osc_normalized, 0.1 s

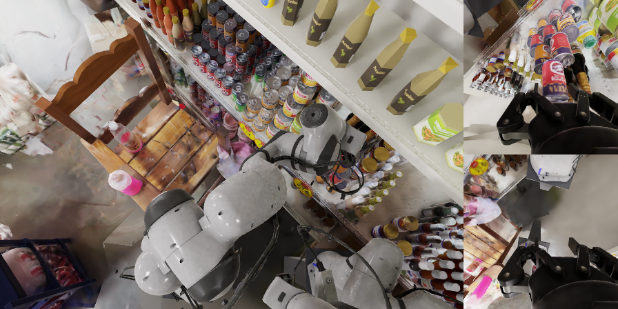R -68 -22 456, -2 9 -100, -98 -21 0, 72. L 410 -245 447, 8 -59 -80, 98 20 -5, 72. Camera 72 133 1335, 30 2 -95, 8 -100 0

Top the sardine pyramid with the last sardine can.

[0.000, 0.000, 0.000, 0.000, 0.000, 0.000, -0.61, -0.007, 0.034, 0.037, 0.000, 0.000, 0.000, -0.61]
